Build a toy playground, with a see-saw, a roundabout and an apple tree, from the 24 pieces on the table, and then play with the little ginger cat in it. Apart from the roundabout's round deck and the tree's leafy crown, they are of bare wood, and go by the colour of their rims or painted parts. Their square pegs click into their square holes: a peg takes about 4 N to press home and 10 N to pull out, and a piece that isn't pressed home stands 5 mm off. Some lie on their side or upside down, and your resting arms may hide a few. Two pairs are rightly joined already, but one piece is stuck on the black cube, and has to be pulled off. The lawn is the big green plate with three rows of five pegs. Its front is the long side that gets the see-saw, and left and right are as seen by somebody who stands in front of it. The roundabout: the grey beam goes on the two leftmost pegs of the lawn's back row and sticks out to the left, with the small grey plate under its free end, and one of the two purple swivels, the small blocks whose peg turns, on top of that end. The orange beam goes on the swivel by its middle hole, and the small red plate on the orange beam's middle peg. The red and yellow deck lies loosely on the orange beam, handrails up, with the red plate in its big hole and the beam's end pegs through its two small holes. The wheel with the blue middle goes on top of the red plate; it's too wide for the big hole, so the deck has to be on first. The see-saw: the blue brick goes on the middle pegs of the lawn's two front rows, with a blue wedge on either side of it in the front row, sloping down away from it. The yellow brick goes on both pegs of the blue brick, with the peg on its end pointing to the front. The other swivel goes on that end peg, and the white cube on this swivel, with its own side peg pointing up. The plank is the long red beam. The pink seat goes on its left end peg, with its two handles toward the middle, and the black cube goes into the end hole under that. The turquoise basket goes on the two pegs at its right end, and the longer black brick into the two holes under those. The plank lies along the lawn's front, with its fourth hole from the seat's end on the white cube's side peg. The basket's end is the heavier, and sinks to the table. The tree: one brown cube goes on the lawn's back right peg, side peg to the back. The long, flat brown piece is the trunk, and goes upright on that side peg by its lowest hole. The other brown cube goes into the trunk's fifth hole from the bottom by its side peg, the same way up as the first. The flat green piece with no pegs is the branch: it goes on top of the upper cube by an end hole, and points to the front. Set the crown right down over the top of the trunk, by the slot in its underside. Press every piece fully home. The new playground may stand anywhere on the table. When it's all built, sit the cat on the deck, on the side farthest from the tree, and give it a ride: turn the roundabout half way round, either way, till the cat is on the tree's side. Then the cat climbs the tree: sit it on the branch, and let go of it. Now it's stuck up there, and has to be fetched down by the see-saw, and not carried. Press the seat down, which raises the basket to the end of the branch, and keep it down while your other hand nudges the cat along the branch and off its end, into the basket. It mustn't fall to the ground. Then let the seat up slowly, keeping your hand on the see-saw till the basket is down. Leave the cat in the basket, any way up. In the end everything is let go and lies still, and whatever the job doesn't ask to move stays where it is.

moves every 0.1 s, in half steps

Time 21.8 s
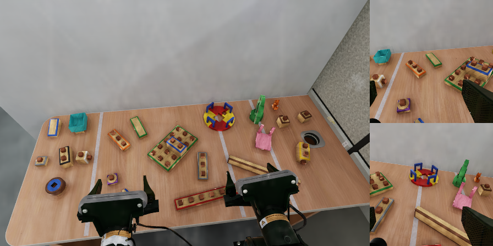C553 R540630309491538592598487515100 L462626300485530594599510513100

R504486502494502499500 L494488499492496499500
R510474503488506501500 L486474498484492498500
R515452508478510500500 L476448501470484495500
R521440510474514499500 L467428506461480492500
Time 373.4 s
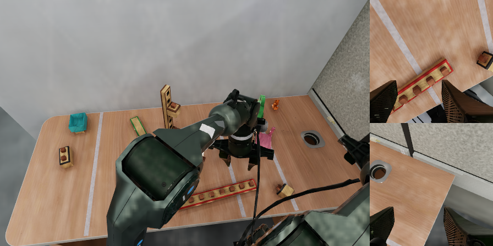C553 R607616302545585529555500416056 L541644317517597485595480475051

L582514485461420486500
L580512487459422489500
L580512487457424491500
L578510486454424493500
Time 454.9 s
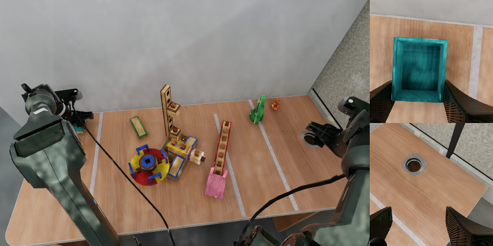C553 R594616317536585539574499433061 L402657362494597525598501520053

L508504501498502498460
L506504501498502500460
L506504501498502498460
L506504501
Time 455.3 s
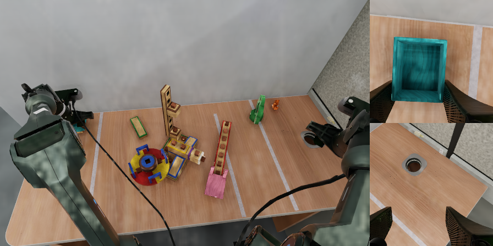C553 R594616317536585539574499433061 L402657362494597525598501520053

L506504501
L506504499
L504504498
L504504498
L504502498
L504502498
L504504498
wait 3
L502486500
L500470500
L510440499502500502490
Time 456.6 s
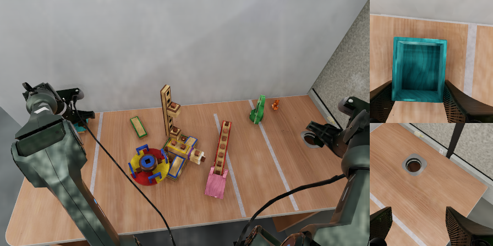C553 R594616317536585539574499433061 L404657362497597523598498519053

L512412497506500505490
L534378488511500509490
L555356476515502512490
L575352460515502512490
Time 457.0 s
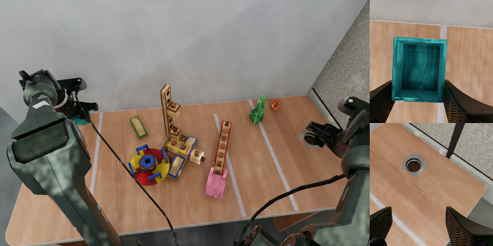C553 R594616317536585539574499433061 L413641359497597526599499516053

L580358448515504514490
L582370434515502514490
L581380424515502514490
L582392412517502512490
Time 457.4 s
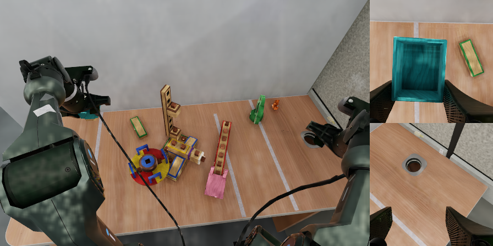C553 R594616317536585539574499433061 L430622349495595532599501512053

L583400406517502512490
L582418394519502510490
L581430388519504510490
L585444387519506506490
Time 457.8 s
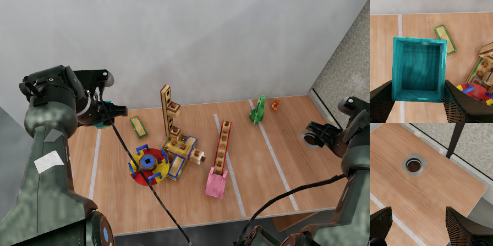C553 R594616317536585539574499433061 L447611332494592539600503508053

L589452389522506504490
L605456409522510498490
L617460426523514492490
L628462472515518488490
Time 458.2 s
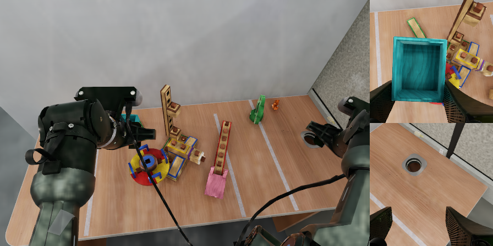C553 R594616317536585539574499433061 L468605317502588547600498498053

L632466506510520483490
L623482552501516488490
L615494585495512493490
L605512608492506501490
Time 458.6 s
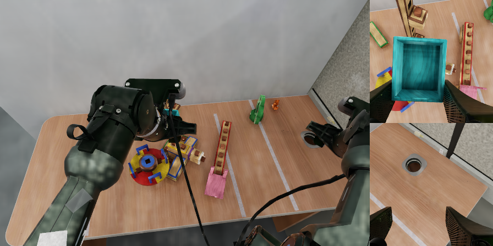C553 R594616317536585539574499433061 L491606323514590541599491486053

L596526619491504505490
L594542615493504507490
L595550609495504508490
L596564595497504510490
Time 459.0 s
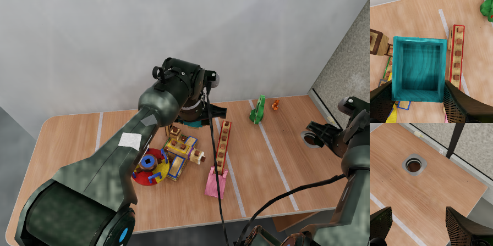C553 R594616317536585539574499433061 L508617338512595528598493482053

L597574587497504510490
L589572570501502510490
L580568559503502508490
L563554545505500507490
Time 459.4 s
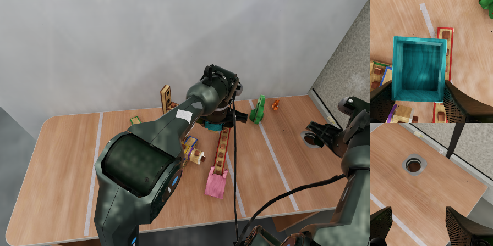C553 R594616317536585539574499433061 L524634345506598521598498479053

L552542538508500505490
L535526528510500501490
L524516521512498499490
L514502522512498497490
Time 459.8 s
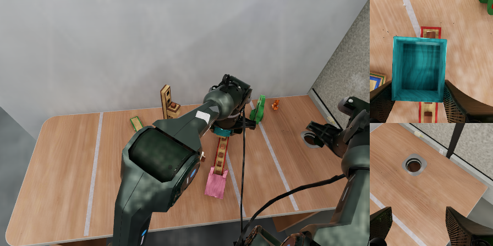C553 R594616317536585539574499433061 L530641346504598519598500478053

L506496519512498497490
L500492520510498499490
L496488522510498499490
L494486521510498499490
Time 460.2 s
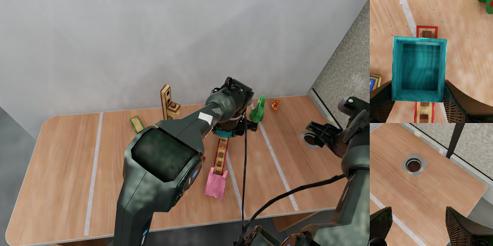C553 R594616317536585539574499433061 L531643346504598520598500478053

L494484521510498499490
L494484521510498499490
L494484521510498499490
L494486519510498499490
L496488516506498499490
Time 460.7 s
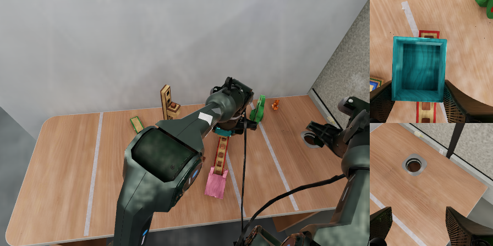C553 R594616317536585539574499433061 L531642347504597523598501478053

L499488510
L499490506
L500492502
L498496500
